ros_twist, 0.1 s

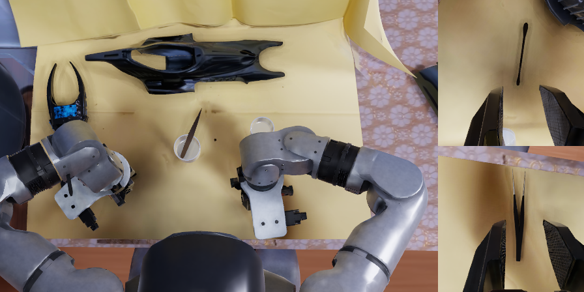R 145 -79 55, -35 -5 -94, -15 99 0, 31. L 182 163 56, 0 0 -100, 79 61 0, 29. Camera 101 -8 970, 15 0 -99, 1 -100 0

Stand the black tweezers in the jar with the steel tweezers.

right_twist: {linear: {x: 0.001, y: -0.010, z: -0.085}, angular: {x: 0.00, y: 0.00, z: 0.00}}
right_gripper: {position: 0.030}
left_twist: {linear: {x: 0.000, y: 0.000, z: 0.000}, angular: {x: 0.00, y: 0.00, z: 0.00}}
left_gripper: {position: 0.030}
